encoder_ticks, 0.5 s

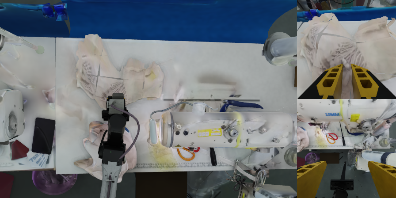R joints -14 76 97 -83 -6 -12, 274 -278 304, 48 0 -88, 0 -100 0, 94. L joints -7 139 103 -4 -6 -5, 636 164 44, 78 0 -63, 0 -100 0, 15. Camera 677 148 1107, -4 -11 -99, 1 -99 11
1891,2915,3153,1105,1978,1914,94,1965,3631,3226,2005,1981,1991,15

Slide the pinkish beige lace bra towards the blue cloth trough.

1891,2915,3153,1105,1978,1914,94,1949,3763,3481,1921,2043,2035,0
